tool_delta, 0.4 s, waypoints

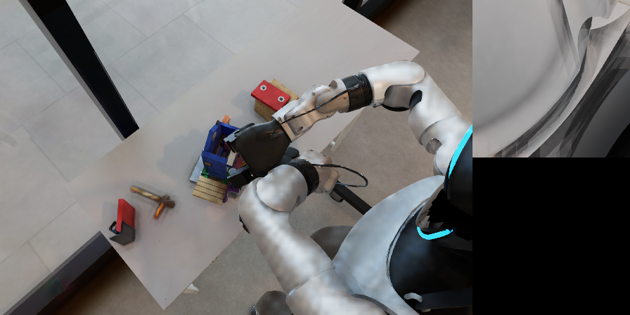R 10 570 248, -35 91 20, -48 1 -88, 45, tips -22 58 131, -24 111 125, -51 43 53. L 50 608 260, -93 0 37, -1 100 -1, 23, tips 19 67 125, 15 91 124, 47 33 51. Camera 719, 0 91 41, 100 0 0

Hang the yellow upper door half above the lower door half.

R498462462499503513507t500500500i500500500 L500500500500500500478t500500500i500500500
